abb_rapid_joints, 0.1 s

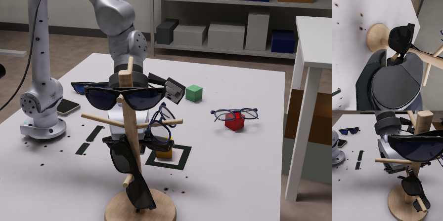R joints -6 96 -52 23 -42 59, 310 -197 130, 20 -70 -68, 20 -66 73, 60. Camera 547 -857 594, -20 86 -48, 97 23 0
MoveAbsJ [-6.3,95.9,-51.5,22.9,-42.0,58.7], vmax, fine, tool0;
g_MoveTo 59.6;

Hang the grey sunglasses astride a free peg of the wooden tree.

MoveAbsJ [-6.4,96.1,-51.0,22.2,-41.9,58.5], vmax, fine, tool0;
g_MoveTo 48.5;
